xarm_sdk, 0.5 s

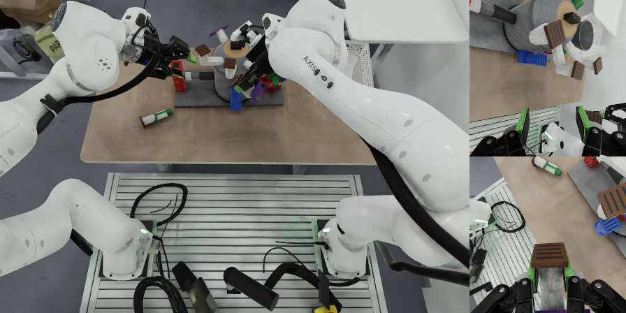R 360 -9 334, 6 51 -86, 89 -42 -19, 28. L 410 156 352, 29 -64 -71, 19 -69 70, 59. Camera -192 25 1009, 43 -2 -91, 0 -100 2
right.set_servo_cartesian([360.0, -9.2, 334.1, -167.7, -28.5, 59.0])
right.set_gripper_position(296)
left.set_servo_cartesian([410.2, 155.5, 352.0, 135.3, -4.5, 19.6])
left.set_gripper_position(609)

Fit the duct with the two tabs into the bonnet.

right.set_servo_cartesian([359.4, -13.0, 335.8, -167.6, -28.9, 59.2])
right.set_gripper_position(1)
left.set_servo_cartesian([348.7, 58.0, 371.9, 118.8, -11.8, 14.3])
left.set_gripper_position(605)
